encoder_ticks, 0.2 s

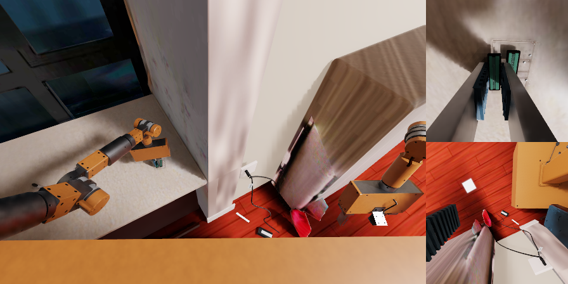R joints 140 -32 -138 -114 85 113 -131, 228 -429 254, -24 0 -97, -1 100 1, 88. L joints -125 -93 126 -40 -18 73 -37, 570 280 19, 0 0 -100, 18 -98 -1, 12. Torso joints 195. Base. Camera 60 1 885, 59 0 -81, -1 -100 -1
3645,1684,480,753,3019,3335,561,88,624,986,3479,1590,1842,2875,1630,12,195,0,0,2048

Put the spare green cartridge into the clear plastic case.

3645,1684,480,753,3019,3335,561,88,621,985,3479,1598,1842,2870,1632,0,195,0,0,2048
